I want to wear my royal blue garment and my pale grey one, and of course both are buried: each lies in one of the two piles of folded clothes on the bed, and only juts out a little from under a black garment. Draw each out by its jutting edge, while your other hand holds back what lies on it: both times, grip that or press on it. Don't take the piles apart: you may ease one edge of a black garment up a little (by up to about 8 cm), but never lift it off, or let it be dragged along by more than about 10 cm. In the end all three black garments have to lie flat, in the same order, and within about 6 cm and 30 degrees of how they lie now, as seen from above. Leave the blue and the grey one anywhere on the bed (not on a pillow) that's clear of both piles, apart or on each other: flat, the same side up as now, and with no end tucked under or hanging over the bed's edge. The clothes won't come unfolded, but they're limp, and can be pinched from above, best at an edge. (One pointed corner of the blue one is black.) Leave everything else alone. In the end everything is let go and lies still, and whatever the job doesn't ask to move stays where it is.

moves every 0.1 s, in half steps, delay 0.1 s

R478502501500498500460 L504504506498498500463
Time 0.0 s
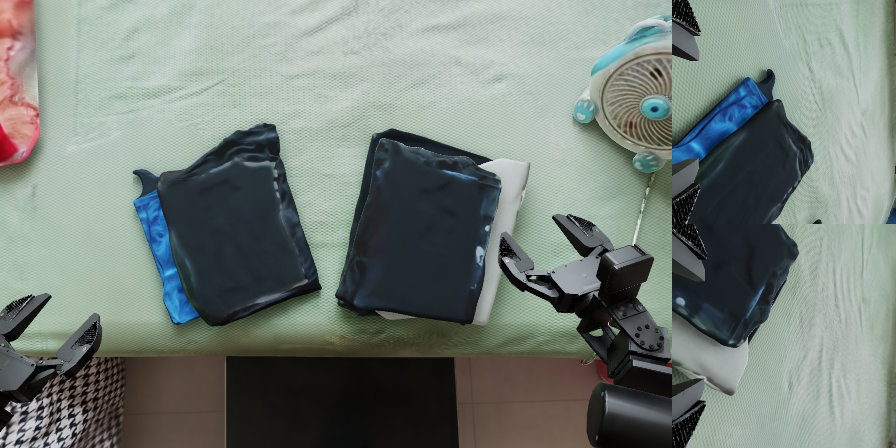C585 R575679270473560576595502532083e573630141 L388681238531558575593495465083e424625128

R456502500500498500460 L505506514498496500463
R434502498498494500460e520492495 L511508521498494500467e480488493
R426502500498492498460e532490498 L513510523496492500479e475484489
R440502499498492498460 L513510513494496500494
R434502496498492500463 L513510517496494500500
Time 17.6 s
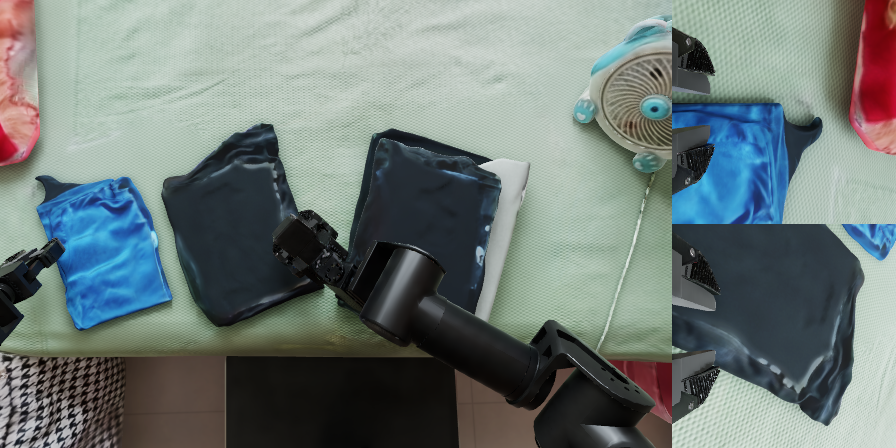C585 R471710268451576543567500575043e570634202 L351708261481584551594500534031e391621159

R506428504502514506500 L586440507504514500500
R512434501500514504500 L592458505502516498500
R514436503500512504500 L576472502502514498500
R518438505500512504500 L570478504502512498500
R510454505502508504500 L548486503502508498500
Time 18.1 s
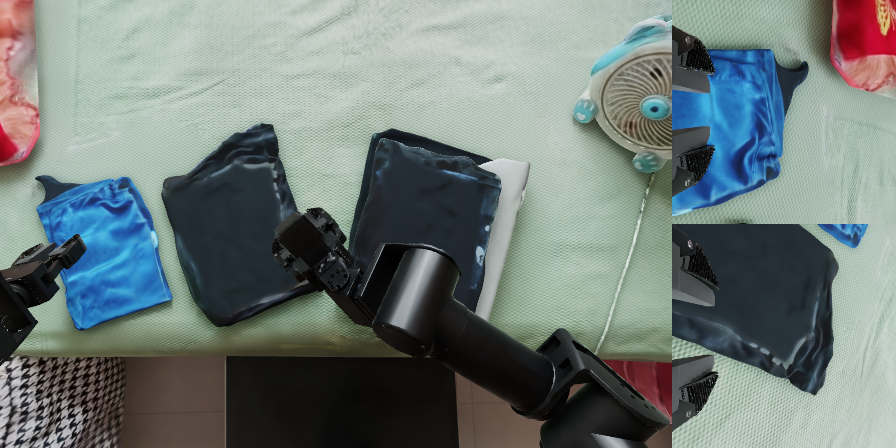C585 R476696268457577548575502566045e573635198 L371698262488583554597500523031e393620153

R518462503502508504500 L550488503502510498500
R534464498500512504500 L564488502502512498500
R540460502500514504500 L578484504502516498500e517510491
R522468501500510504500 L552490503500510498500e512510495
R528474504502510504500 L550490505502510498500
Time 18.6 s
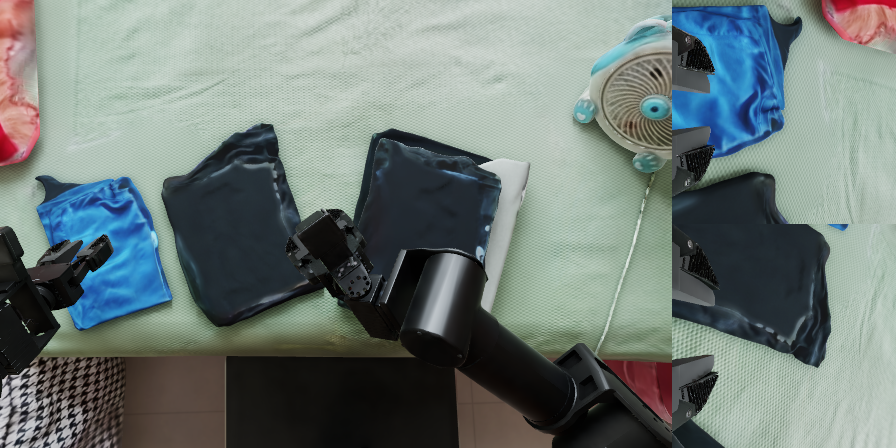C585 R485690268460577550581503559045e577635193 L385695262494583556599499512031e394621150

R540478500500514504500 L564486508504514498500
R548478501500516504500 L578488504502518498500
R528480502500510504500 L550492503502512500500
R532482502500512502500 L548492503502512500500
R542482500500516504500 L562492504502516500500
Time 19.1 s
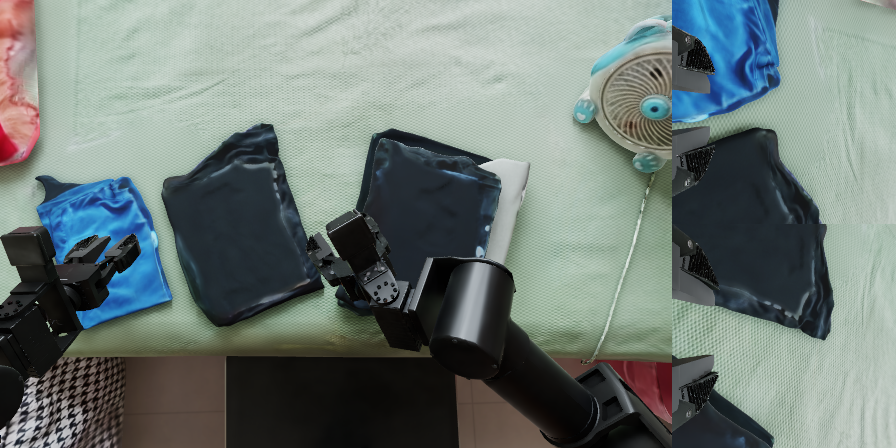C585 R497687267466577553587505548045e582635186 L401692264502581558600498499031e395621150

R550486499500518504500 L576490504502518498500
R532486502500512502500e506502468 L550492503502512498500
R532486500500512504500e502502468 L550492507502512500500
R542486500500516504500 L564490508504516500500
R552488499500518502500 L578488506504520498500
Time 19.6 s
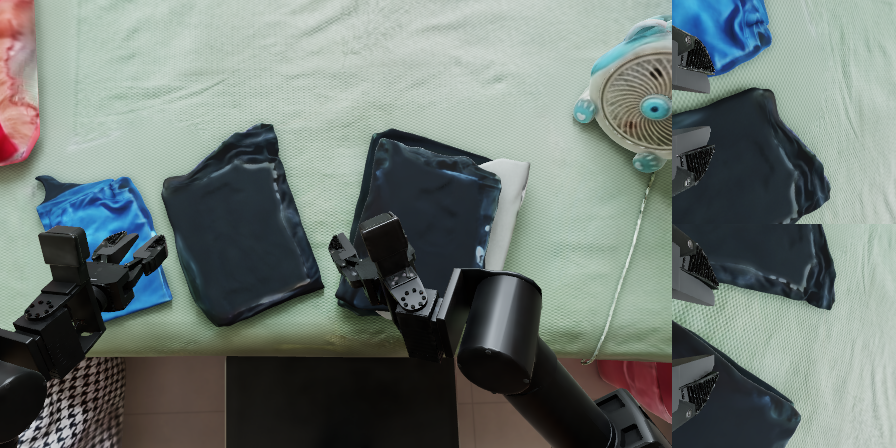C585 R507686265472578555592506538045e584634179 L415690264509581558599498487031e395621151

R532486504502512504500 L550492505502514498500
R532488502502514504500 L550492507502514500500e505508512
R542488500500518504500 L564492508504516500500e507512514
R552490499498518502500 L582490509504520496500
R536490504500512502500 L554492505502514498500
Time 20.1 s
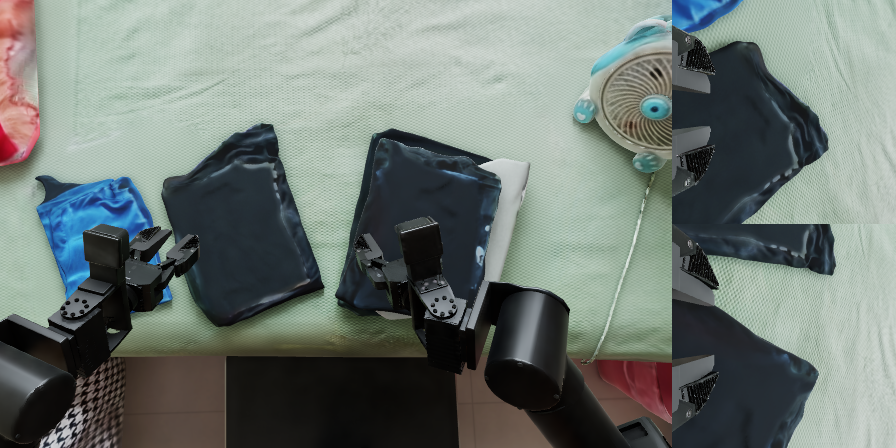C585 R519686264479579557597507525045e587633172 L431689265519579558596497472031e395623154

R536490504502512502500 L550490507502512500500
R544490500500516504500 L564492508504516500500
R552490499500520502500 L578490508504520498500
R536488502502514502500e497498474 L552492505502514498500
R532490500500512502500 L552492507502514498500
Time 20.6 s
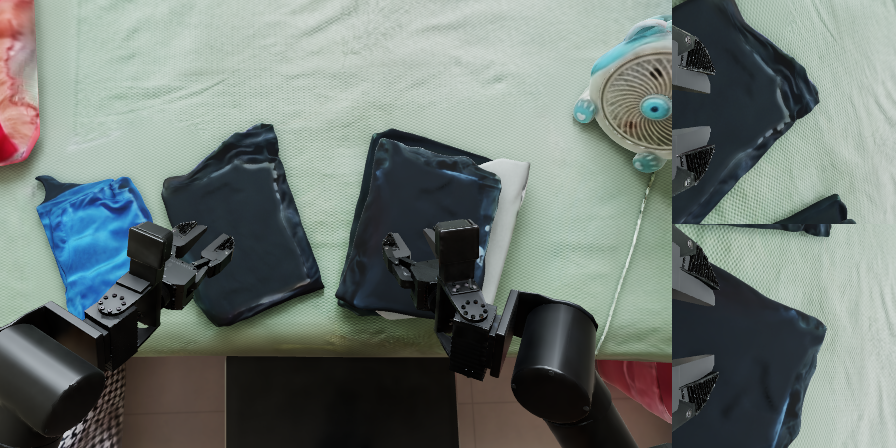C585 R530686264486580558599508513045e590631165 L445688265527578556592497460031e395624159

R544492500500516502500 L564494508504516500500
R554492501500518502500 L576494506504518498500
R536492502500512502500 L554494505502512498500
R536492504502512502500 L552494505502512498500
R544492500500514502500 L566494508502516500500
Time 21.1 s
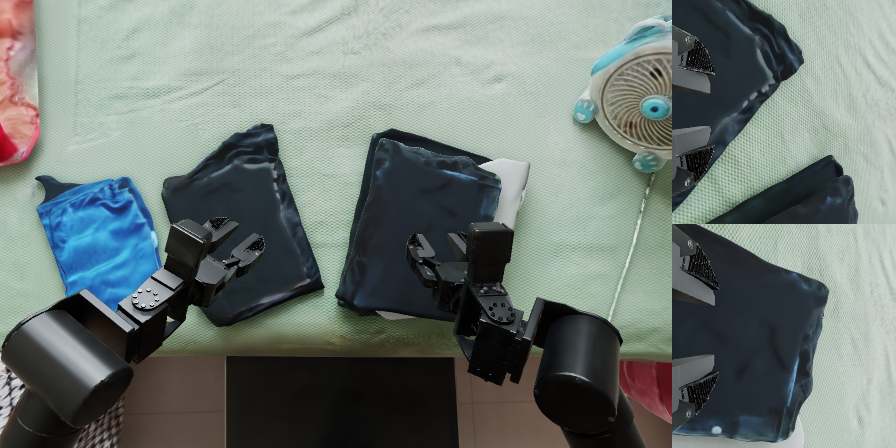C585 R541686263492581558600509501045e591630160 L459687266534577554586498449031e397626166

R554494499500516502500 L578494506502518498500e526522536
R538492504502512502500 L554494507502512498500e521516521
R534494502500512502500 L552496505502510498500
R544496500500514502500 L564498506502512500500
R556498501500516502500 L578496504502516498500
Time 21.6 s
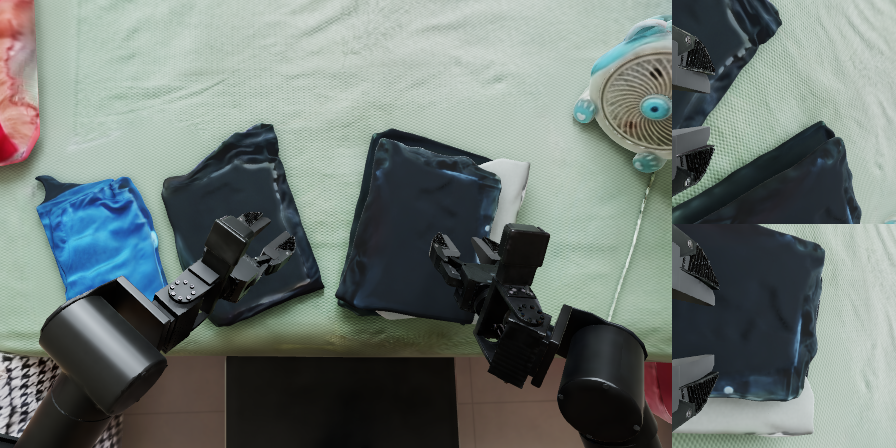C585 R552686262498582557599509490045e592627156 L475686267540576550579499439031e401630173

R536498500502510502500 L552496507502510498500
R538500502502510500500e495498484 L550498507502510498500
R544502499500512502500e495496484 L566500506502512500500
R554504501500514502500 L580498505502514498500
R538502502500508502500 L554498505502508498500
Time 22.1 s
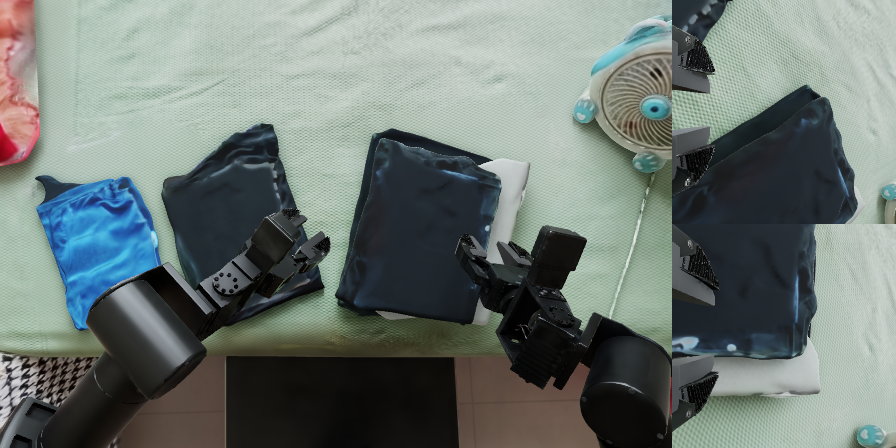C585 R564688261503583556597510480045e593626151 L491687267546575547572499430031e407633181

R536506502500508500500 L550500507502508500500
R542510500502510500500 L562504508502508500500
R544512500502510502500 L568502506502510498500
R534508500500508502500 L552502505502508498500
R526508503 L542502506
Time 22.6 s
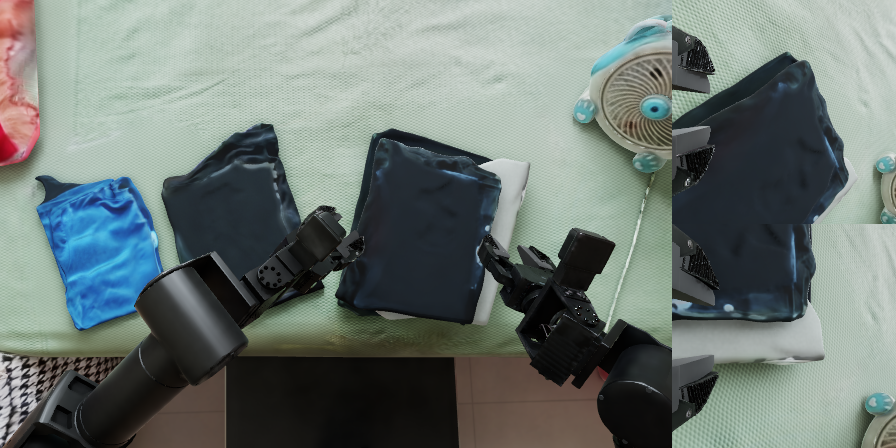C585 R574692260506584554596510473045e594624149 L504688268549575544567500426031e415635187

R518512505502504500500 L538504504500504500500
R514512503 L532502504
R508508502 L524502505
R506504502502504502500 L520502503502502500500
R506502504 L516500503
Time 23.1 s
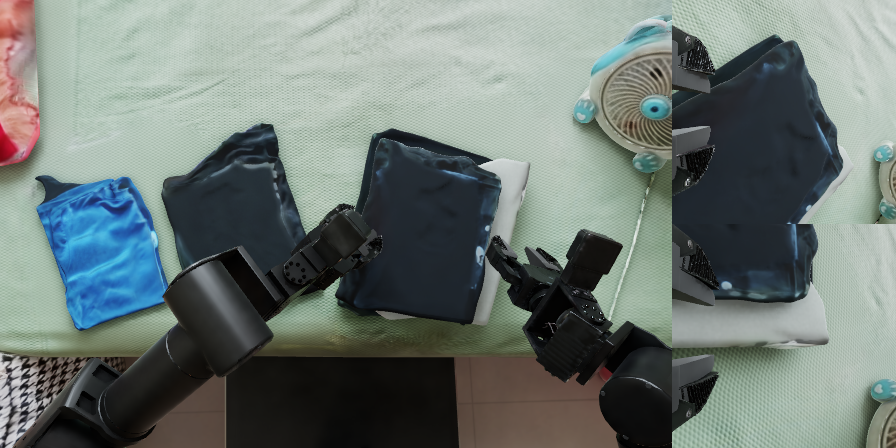C585 R577696259508584554595510471045e594623149 L511689268550575543565500424031e420636190

R504500506 L514500505
R504500506 L514500505
R504500506 L514500505500502498500
R504500504 L514498505
R502498504 L510498505
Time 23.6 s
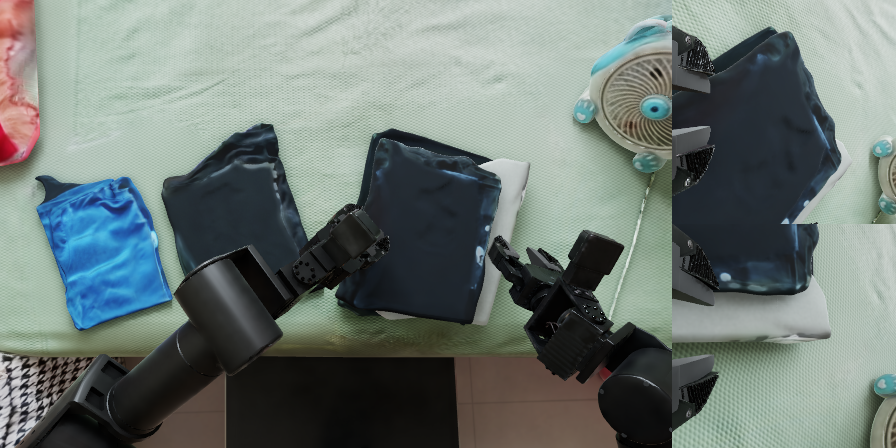C585 R579697259508584554595510471045e594624148 L513690269551575543564500423031e421636191

R500496504e492506500 L508498502
R500494506e492506500 L504498502
R498492508 L502496504
R497492510 L502496504
R498492508 L502496504
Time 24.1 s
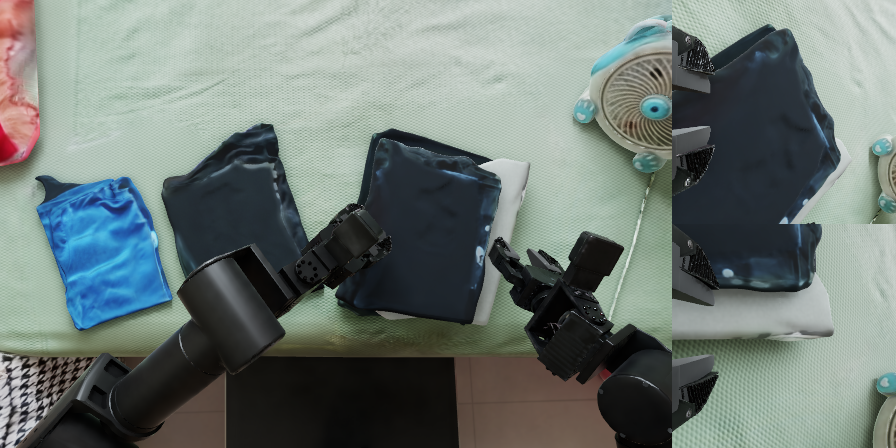C585 R579698259508584554595510471045e593624148 L514690269551575543564500423031e421636191

R498494506 L502498502
R498496504
R500496502
hold
hold
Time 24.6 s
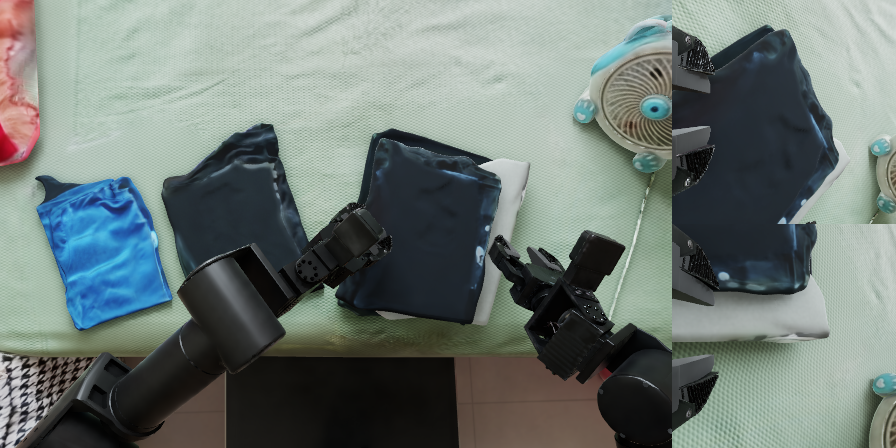C585 R579697260508583555595511471045e593624148 L514690269551574543564500423031e421636191

hold
hold
R502518500498502498500 L500518500500500500470
R504534500 L500534500500500500470
R502530498 L498530496500502502478
R502524498 L498526494
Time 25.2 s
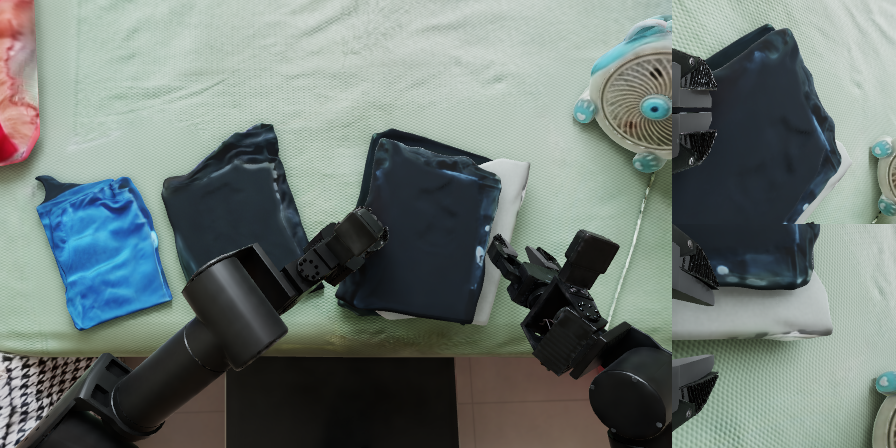C585 R579701260509584554595510470045e592625149 L514694269551574543564500423000e421636191

R502522500 L500524498
R502524498 L496526498
R502520498 L496522496
R502514498 L496518496
R500512498 L496516494
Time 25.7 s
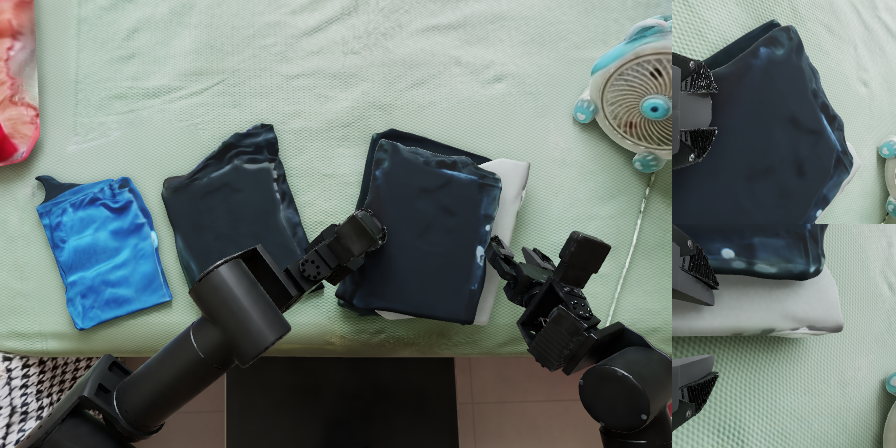C585 R580705260509584554595510470045e592625149 L515698270552574544564501423000e421636191

R500514500 L496518492
R498514498 L496520492
R498514498498500498500 L496522492
R498514496 L495522490
R496510496 L495518490
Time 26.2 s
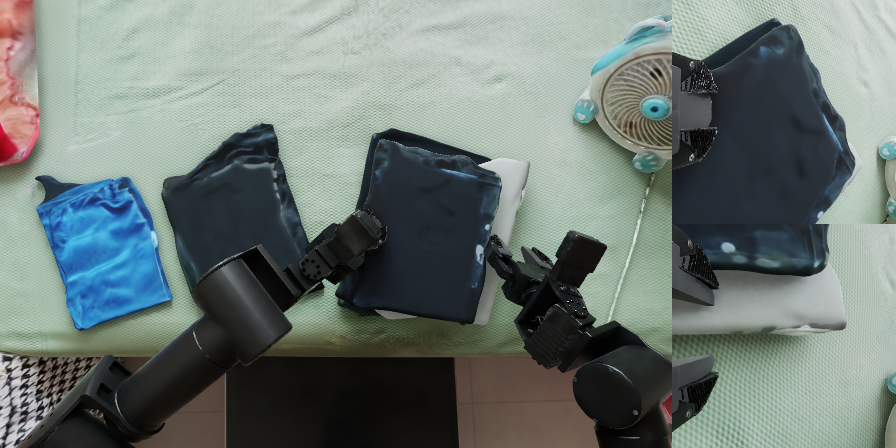C585 R580707260510583555595508469046e591626150 L515699271552573544564501423000e421636191

R496508496 L495516488
R496508494 L495516488
R496508494 L495516488
R496508494 L495516488
R496508494 L495516488
R496506494 L495516488
R496506494 L495516488
R496506494 L495516488
R496506494 L495516488
R496506494 L495516488
R496506494 L495516488
R496506494 L495516488
R496506494498498502460 L495510488
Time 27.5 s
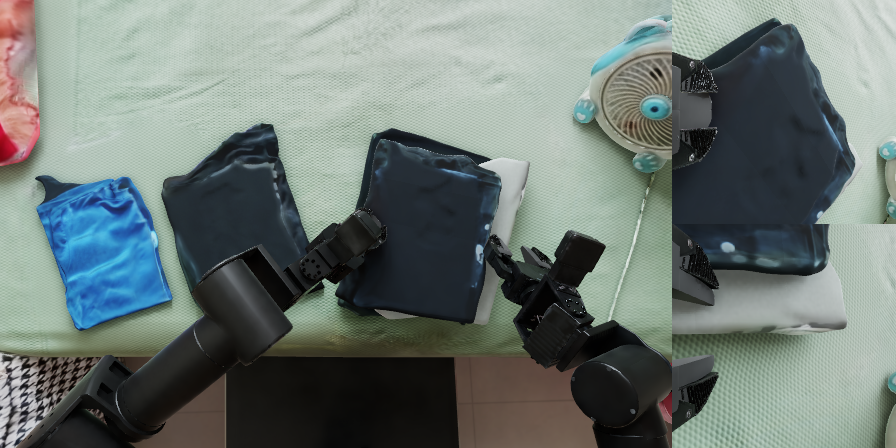C585 R580708261510583555595508469046e591626150 L515699271552573544564501423000e421636191

R496504494498498502460 L495506488
R502502494498500498463 L495504490
R513508491496502496481 L494506492
R507510490496500498491 L496502496
R507508490498500498491 L498502496
